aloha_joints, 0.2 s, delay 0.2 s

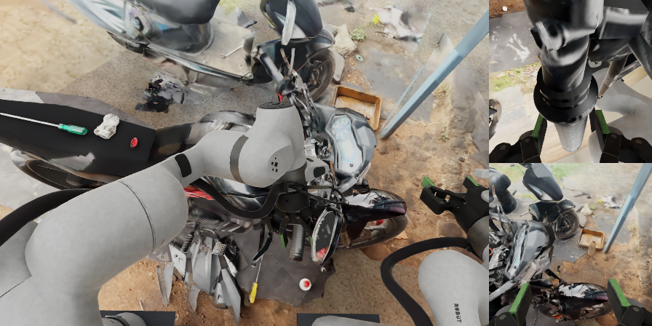R joints -9 -69 -38 -172 -3 157 -37, 351 -498 1186, 83 3 -56, 2 -100 -2, 91. L joints -34 5 -14 -114 -35 99 -20, 223 -172 1097, -61 -20 -77, -13 -93 35, 62. Camera 56 -46 1915, 41 1 -91, 1 -100 0
[-0.597, 0.094, -0.245, -1.988, -0.618, 1.728, -0.347, 0.69, -0.150, -1.203, -0.669, -3.008, -0.055, 2.731, -0.649, 1.00]

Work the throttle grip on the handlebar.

[-0.599, 0.094, -0.244, -1.988, -0.618, 1.727, -0.347, 0.24, -0.150, -1.203, -0.669, -3.008, -0.055, 2.731, -0.649, 1.00]
